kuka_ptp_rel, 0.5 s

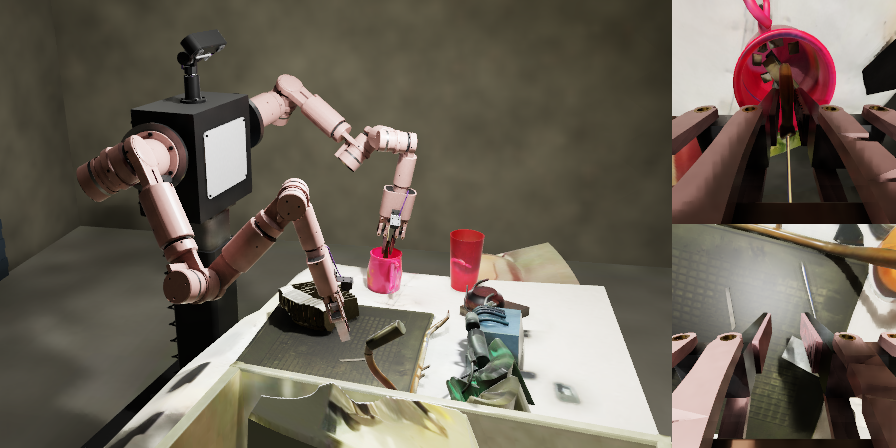R joints -58 71 99 -105 31 119 -1, 482 -318 139, 29 11 -95, 35 -94 0, 27. L joints -148 -92 137 -63 -52 109 11, 421 225 116, -20 9 -98, -93 -33 16, 13. Camera 940 -1614 885, -32 88 -34, 94 34 0

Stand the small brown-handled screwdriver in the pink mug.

R: GRIP(27.5)
L: PTP_REL {A1 0.83, A2 -3.06, A3 1.36, A4 5.95, A5 2.17, A6 -4.59, A7 1.79}
L: GRIP(0.0)
